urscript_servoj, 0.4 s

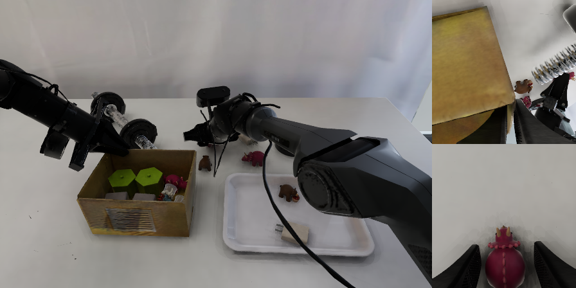R joints 29 157 -135 -9 32 20, 604 -2 21, 68 19 -71, 27 -96 0, 48. L joints -1 126 -93 -52 67 -55, 458 184 95, 17 -66 -73, 96 -5 27, 6. Camera -8 -16 457, 80 1 -60, 0 -100 -1
servoj([0.4995, 2.7412, -2.3509, -0.1552, 0.5516, 0.3476]) # right
rq_move(133) # right
servoj([-0.0096, 2.1961, -1.6183, -0.9045, 1.1740, -0.9624]) # left
rq_move(240) # left

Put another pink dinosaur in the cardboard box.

servoj([0.5042, 2.7426, -2.3586, -0.1531, 0.5787, 0.3474]) # right
rq_move(162) # right
rq_move(252) # left
